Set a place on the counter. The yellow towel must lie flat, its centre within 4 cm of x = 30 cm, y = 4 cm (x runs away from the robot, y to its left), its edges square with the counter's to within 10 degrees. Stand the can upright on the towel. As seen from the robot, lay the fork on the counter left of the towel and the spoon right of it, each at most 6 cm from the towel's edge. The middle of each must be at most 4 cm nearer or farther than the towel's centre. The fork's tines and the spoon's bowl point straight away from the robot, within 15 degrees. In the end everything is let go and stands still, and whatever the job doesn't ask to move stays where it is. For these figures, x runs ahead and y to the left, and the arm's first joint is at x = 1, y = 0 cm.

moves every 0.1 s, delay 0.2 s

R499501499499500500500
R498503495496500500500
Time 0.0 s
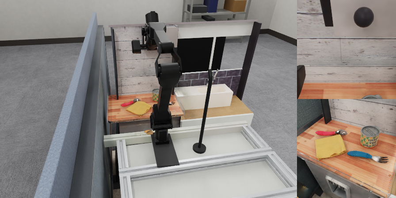C531 R501593526490567574599499514086

R496504490492500500500
R495506485488499499500
R495507480485499499500
R495506477484500498500
R495505474483500498500
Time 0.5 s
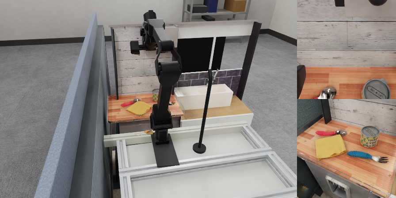C531 R499596520490578562599500516086

R497504472483500497500
R498503473484500497500
R499501476487500497500
R500500481490500498500
R500499489494500499500
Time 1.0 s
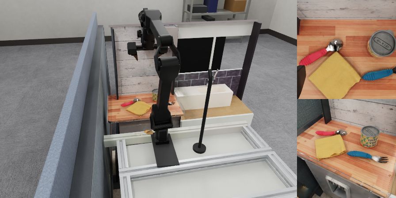C531 R497598506495592538599499515086

R500499496
hold
hold
hold
hold
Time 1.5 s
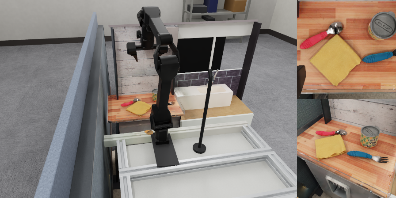C531 R498598504496594533599499515086

R500502502501502501500
R502512507500508502500
R505524512500517505500
R507534515500524507500
R509541515501528509500
R511544513502529510500
R512545510502529509500
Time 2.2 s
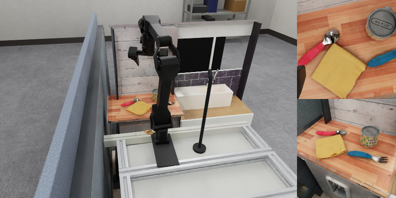C531 R500611508498594534599507485086

R512540507502526508500
R509532503501520507500
R506520501501513505500
R502508500501505502500
hold
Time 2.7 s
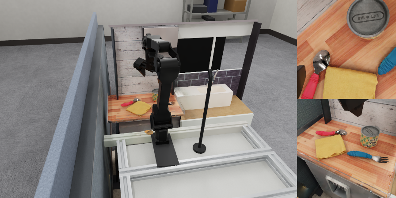C531 R505629510501593536583519447086

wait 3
R502503500499502500500
R505514499496508502500
R508527498492516504500
R511537496490523505500
R513541493489527504500
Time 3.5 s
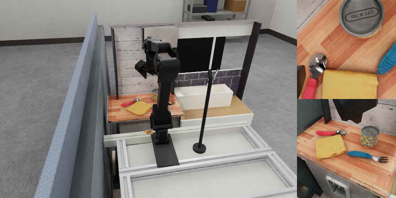C531 R508636509504595530573518434086

R514543490489528503500
R512538489490526503500
R510530489492521502500
R506519493495513501500
R503508497498505500500
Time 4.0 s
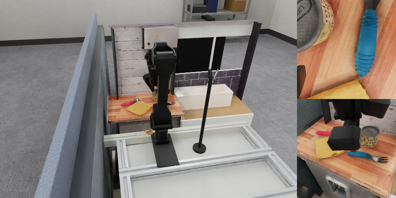C531 R513653504509599512541507409086

R501502499
hold
hold
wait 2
R503505502500500500460
R505510504500500500460
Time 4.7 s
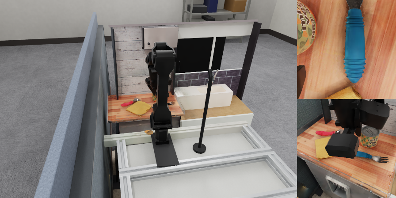C531 R514655503510599510537505407079

R507512505500499500467
R507512506500499500488
R507513505500499500508
R505509503
R503509501
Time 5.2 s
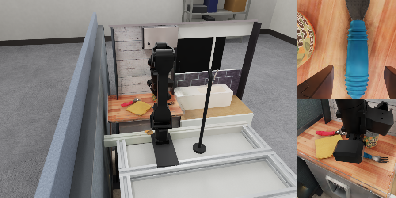C531 R517660505510599510537506407037

R502512502
R502514503
R501510502
R501506500
R500502500500500500463
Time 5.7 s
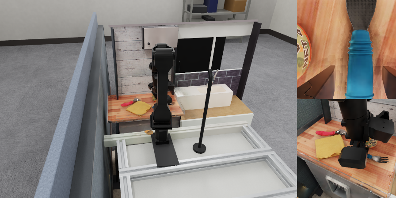C531 R518666506510599510538506408037

R500501500500500500463
R500500500500500500477
R500500500500500500485
R499500500500500500485
R500500500500500500485
